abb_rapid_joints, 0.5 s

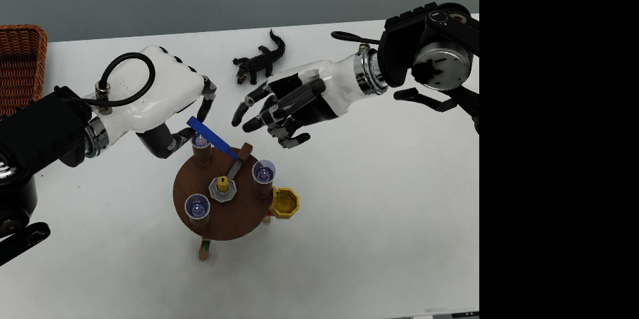R joints 88 -31 -4 70 23 29 -37, 389 -16 333, -22 95 22, 61 31 -73, 26, tips -66 118 167, -74 168 184, -68 118 134, -87 121 123, -107 124 112. L joints -68 41 -34 -111 84 -28 22, 386 35 349, -8 -47 -88, 72 -64 28, 10, tips 29 119 189, 31 167 198, 38 127 148, 59 132 142, 80 136 135. Camera 102 10 931, 37 -3 -93, -9 -100 0
T_ROB_R: MoveAbsJ [87.8,-31.4,-3.5,69.6,22.8,29.4,-37.4], vmax, fine, tool0;
T_ROB_R: g_MoveTo 26.0;
T_ROB_R: Set_thumb [-65.8,118.3,166.7];
T_ROB_R: Set_index [-74.1,168.5,184.4];
T_ROB_R: Set_middle [-67.8,117.6,134.5];
T_ROB_R: Set_ring [-87.4,120.5,123.1];
T_ROB_R: Set_little [-107.0,123.7,112.3];
T_ROB_L: MoveAbsJ [-68.2,40.7,-34.0,-111.5,84.1,-27.5,21.8], vmax, fine, tool0;
T_ROB_L: g_MoveTo 9.8;
T_ROB_L: Set_thumb [29.4,118.5,188.7];
T_ROB_L: Set_index [31.3,166.9,198.3];
T_ROB_L: Set_middle [37.7,127.0,148.3];
T_ROB_L: Set_ring [59.1,131.7,141.6];
T_ROB_L: Set_little [80.5,135.5,135.3];

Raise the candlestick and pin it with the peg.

T_ROB_R: MoveAbsJ [90.6,-24.3,-6.7,59.5,-15.4,42.1,-14.7], vmax, fine, tool0;
T_ROB_R: g_MoveTo 32.3;
T_ROB_R: Set_thumb [-65.8,118.4,166.7];
T_ROB_R: Set_index [-74.1,168.3,184.4];
T_ROB_L: MoveAbsJ [-40.9,49.4,-33.7,-104.5,75.5,-7.7,10.5], vmax, fine, tool0;
T_ROB_L: g_MoveTo 0.0;
T_ROB_L: Set_thumb [29.3,118.2,188.7];
T_ROB_L: Set_index [31.3,167.5,198.4];
T_ROB_L: Set_middle [37.6,126.9,148.2];
T_ROB_L: Set_little [80.4,135.5,135.2];
